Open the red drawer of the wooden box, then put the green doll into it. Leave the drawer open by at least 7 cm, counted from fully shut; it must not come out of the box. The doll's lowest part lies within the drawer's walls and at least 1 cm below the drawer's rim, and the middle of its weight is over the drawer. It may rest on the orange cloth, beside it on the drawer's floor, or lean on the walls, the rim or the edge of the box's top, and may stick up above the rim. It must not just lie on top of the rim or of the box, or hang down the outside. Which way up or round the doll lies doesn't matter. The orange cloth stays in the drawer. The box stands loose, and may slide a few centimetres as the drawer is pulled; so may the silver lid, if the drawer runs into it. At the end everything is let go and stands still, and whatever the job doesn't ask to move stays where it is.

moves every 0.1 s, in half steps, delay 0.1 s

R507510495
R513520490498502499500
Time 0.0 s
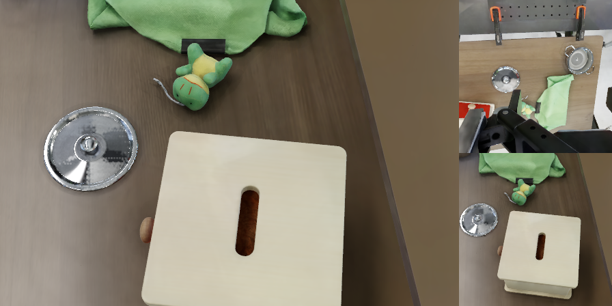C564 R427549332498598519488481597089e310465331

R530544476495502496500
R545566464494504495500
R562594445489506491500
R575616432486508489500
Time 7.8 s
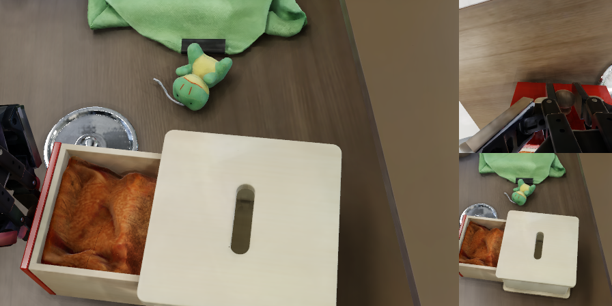C564 R454632296524596487512510599024e386479326

R506496499
R506496499
R506496499
R506496499
R504496501
R504496501
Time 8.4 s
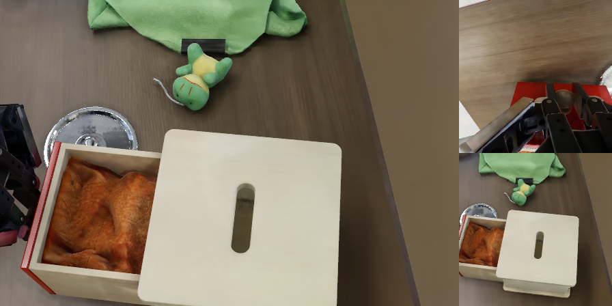C564 R454632296524596487511510599024e386479326

R503498500
R503498500
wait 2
R503500500500502500527
R501500498500502500527
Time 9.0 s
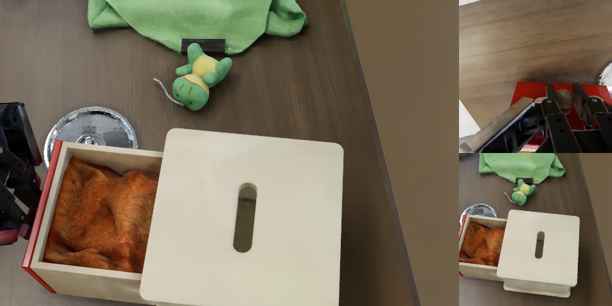C564 R455632296524596487511510599024e385479326

R501500498500502500526
R497504500499500502517
R490494502500500503508
R485482506
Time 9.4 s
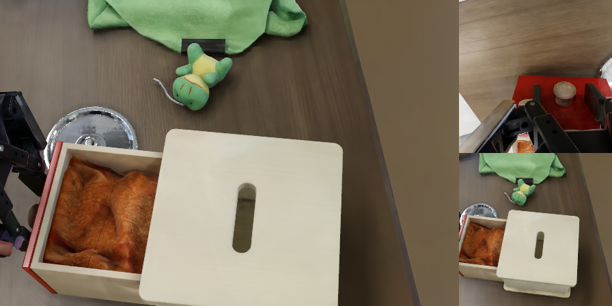C564 R456630296525596487512510599051e385478326

R477448512500496503500
R468416518500494503500
R468394530501480506506
R471384546501468508506
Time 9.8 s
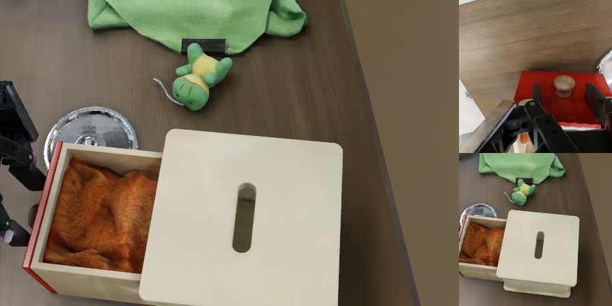C564 R454624296524596487511511599052e379474329

R492398563501456511509
R513418573500448513500
R544450585499434517509
R571478591498424519505
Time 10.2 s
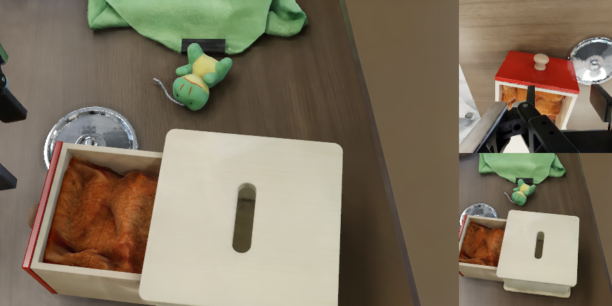C564 R455609305521597492492510599062e365467332

R594498594498418522508
R607510597500414523500
R617522597498414524500
R626532599500416523500
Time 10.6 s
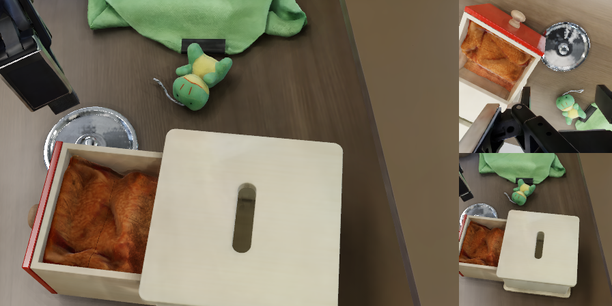C564 R464604319513599497453509588071e366467334

R621550593501426521500
R614568585501434518500
R594594566501450514500
R575614550503462513500
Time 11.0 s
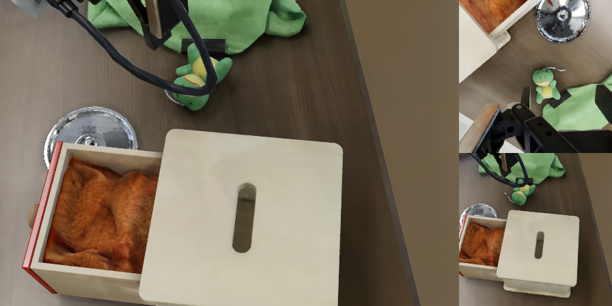C564 R477605331505600499427505568071e377472337

R553612530502476510500
R537602517502484507500
R527572511503490503500
R524546509503492500500
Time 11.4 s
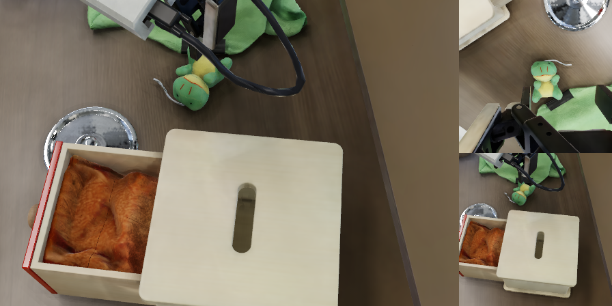C564 R484617336500600499419500558071e389481338

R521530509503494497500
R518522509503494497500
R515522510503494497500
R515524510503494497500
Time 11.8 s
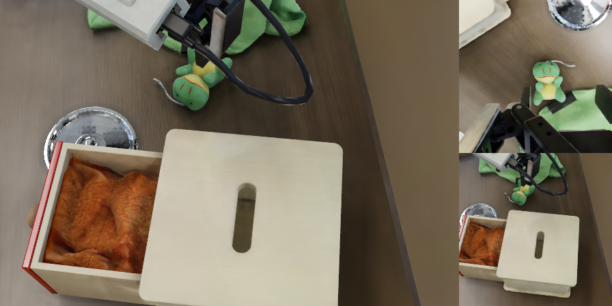C564 R485620336499600499418500557071e391483338

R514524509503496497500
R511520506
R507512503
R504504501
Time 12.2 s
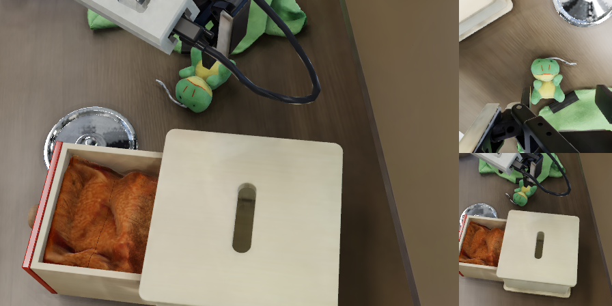C564 R486623338500600499417501555071e393485338

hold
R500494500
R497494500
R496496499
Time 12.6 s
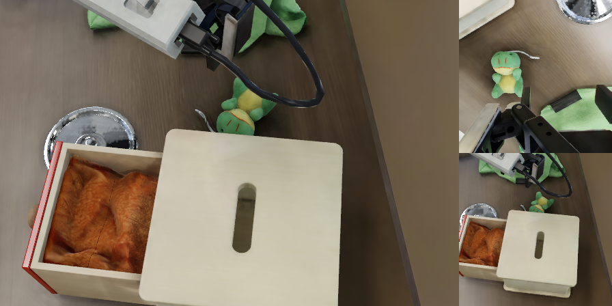C564 R487623338500600499417501555071e394485338

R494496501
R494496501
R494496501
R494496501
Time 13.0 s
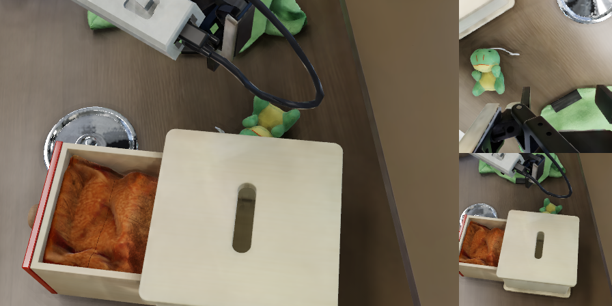C564 R487623338500600500417500555071e394485338

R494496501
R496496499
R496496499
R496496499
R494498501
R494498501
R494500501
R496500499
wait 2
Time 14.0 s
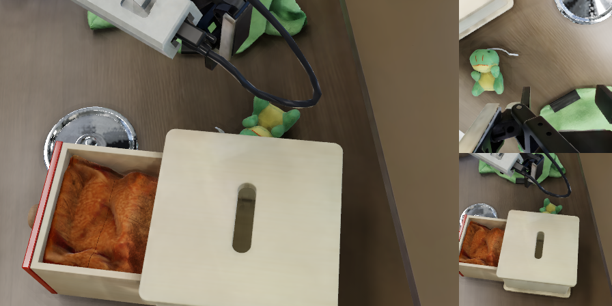C564 R487623338500600500417500555071e393485338

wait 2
R511500493498498499500
R520500485497498497500
R545502467488494490500
R570504449478490482500
R587510437470488476500
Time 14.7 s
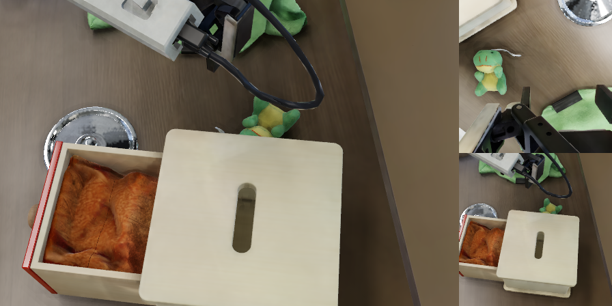C564 R488622336502600498416503554071e394485338

R596520436466486475500
R591540448471490479500
R584556457475492483500
R570576467483496489500
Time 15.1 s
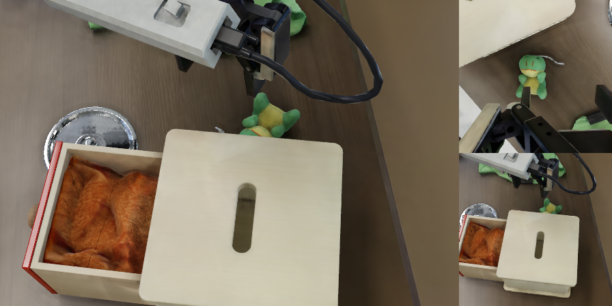C564 R497622327513598487414517548071e396488339

R562590471488498493500
R552588478489500494500
R548582482492500494500
R544570484494500495500
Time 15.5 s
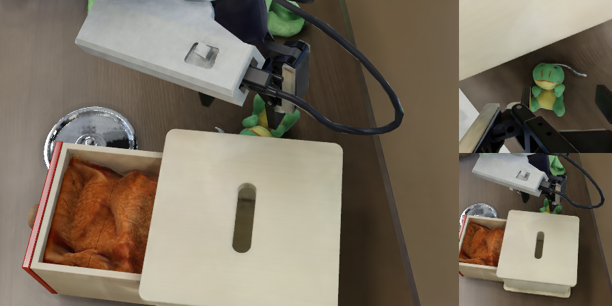C564 R502632323515598484413521546071e402495340

R540560486494502495500
R536542488494502495500
R532530492495502493500
R529520495495500493500
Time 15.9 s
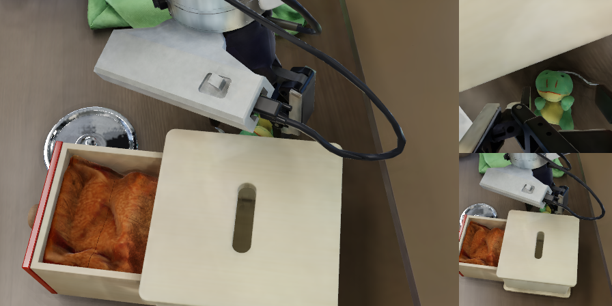C564 R503638322515597483413521546071e405500340

R527516496497500495500
R524516496495500496500
R522516495
R519516495
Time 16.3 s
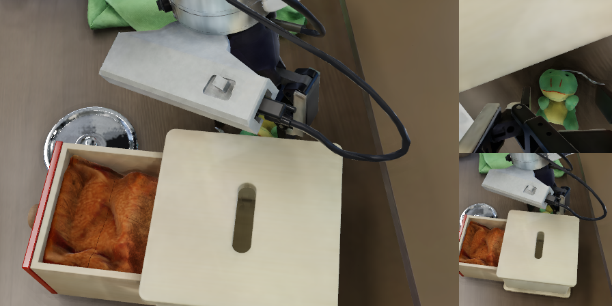C564 R505639322516597482414522545071e406502340

R514514496
R510508498
R504502498
hold
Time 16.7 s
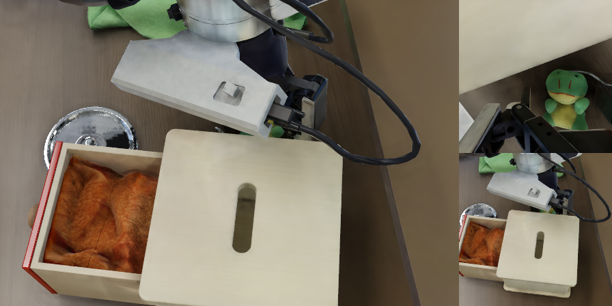C564 R507641321517597481414524545071e407504340

R499494502
R496494502
R495496503
R495496503
R495496503
R493496502
R494496501
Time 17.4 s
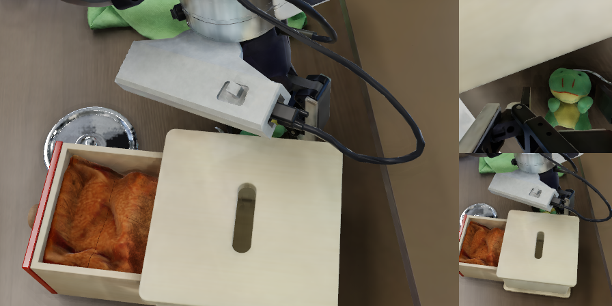C564 R508641321517597481414524545071e408505341

R494496501
R494496501
R494496501
R494496501
R494496501
R494498501
R494498501
R496498499
R497500500
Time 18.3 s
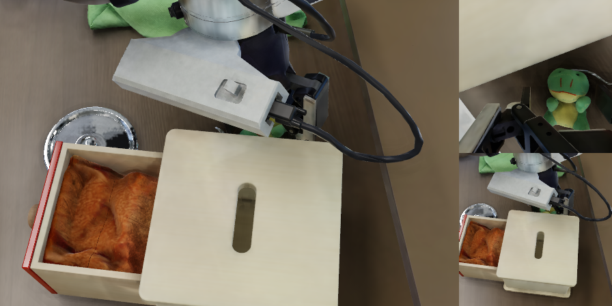C564 R507641321517597481414524545071e407504341

hold
hold
hold
R502500501500500500460
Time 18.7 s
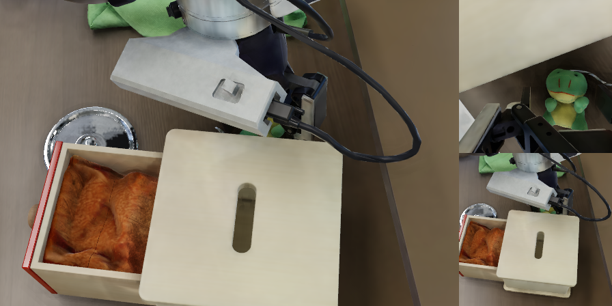C564 R507640321517597481414524545071e407504341

R502500501500500500460
R500500500500500500460
R501500498500500500460
R501500498500500500460
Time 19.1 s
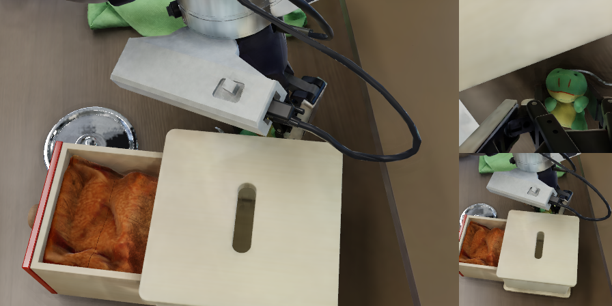C564 R507640321517597481414524545043e407504341

R501500498500500500462
R501500498500500500468
R501500498500500500469
R501500498500500500469
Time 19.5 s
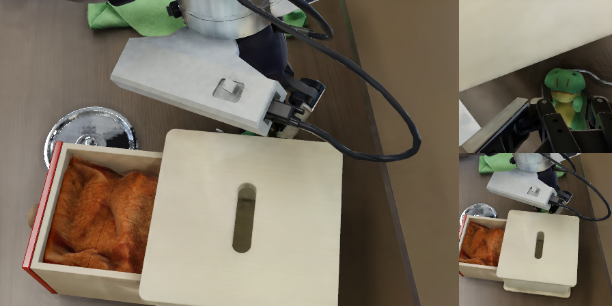C564 R507640321517597481414524545032e407504341

R500500500500500500469
hold
R502500501
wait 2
R500488503
R499474502
R495444506
R491418508
R484386513502504501490
R477362515503508503490
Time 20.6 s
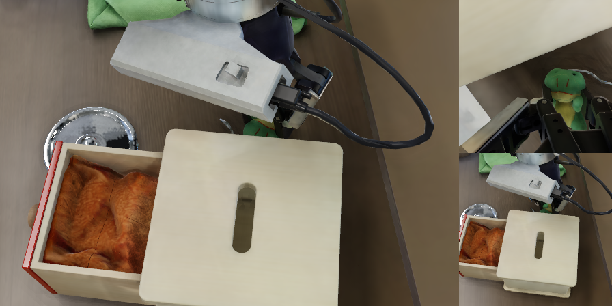C564 R508634322518597481414525546032e405500341

R467360512506526502490
R459366506510542503490
R445392494513554503490
R439416484516560503490
